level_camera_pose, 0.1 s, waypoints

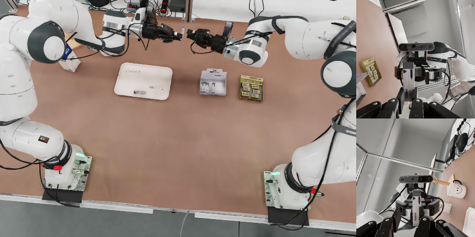R 68 772 769, -93 -3 36, 7 96 27, 33. L 21 788 767, 97 1 -23, -5 -97 -25, 16. Camera 1085, 2 91 41, 100 -2 0
R517693442407497536507596527033 L505697442597501477495403475016

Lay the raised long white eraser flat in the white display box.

R512695446407496535506596526034 L505697442597501476495403476000
